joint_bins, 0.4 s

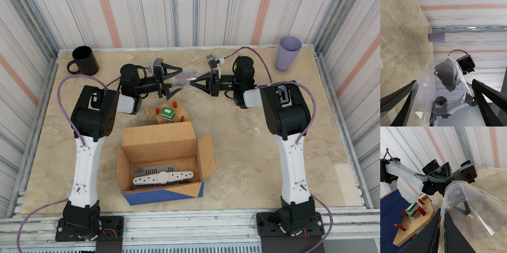R joints 15 137 81 50 -73 25, 468 -21 130, 5 100 -2, 86 -6 -50, 7. L joints -14 141 82 62 64 -93, 498 26 117, 21 -98 0, 1 0 100, 90. Camera -169 -2 936, 50 0 -87, -2 -100 -1

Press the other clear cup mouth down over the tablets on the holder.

128 128 128 128 128 128 0 128 128 129 127 128 128 255
